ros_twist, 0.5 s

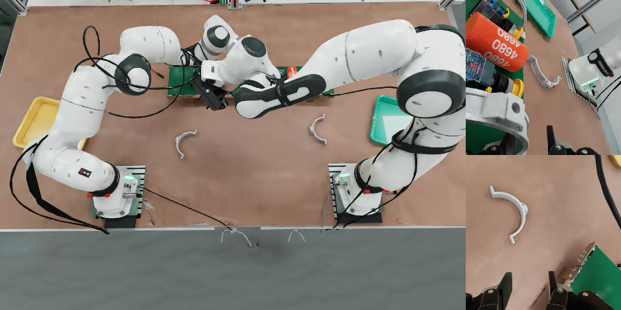R 275 122 228, 0 49 -87, 71 61 35, 42. L 429 -143 114, -58 -71 -41, -64 8 76, 36. Camera -178 14 1068, 27 0 -96, -1 -100 -1

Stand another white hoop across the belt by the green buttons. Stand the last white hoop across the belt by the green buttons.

right_twist: {linear: {x: -0.007, y: -0.070, z: -0.025}, angular: {x: -0.19, y: 0.07, z: -0.22}}
right_gripper: {position: 0.042}
left_twist: {linear: {x: 0.025, y: 0.048, z: 0.005}, angular: {x: 0.02, y: 0.01, z: 0.01}}
left_gripper: {position: 0.036}
